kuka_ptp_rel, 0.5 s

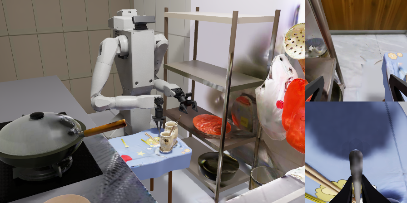R joints -19 -25 70 107 75 -6 91, 319 36 46, 15 -8 -98, 44 90 -1, 12. L joints -32 5 2 -125 4 26 0, 435 245 187, 92 -1 -40, -1 -100 -1, 89. Camera 1936 -859 938, -83 43 -34, 46 89 0

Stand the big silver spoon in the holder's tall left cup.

R: PTP_REL {A1 3.57, A2 -3.52, A3 -8.70, A4 9.17, A5 -9.94, A6 -12.02, A7 -6.17}
R: GRIP(6.5)
L: GRIP(89.1)
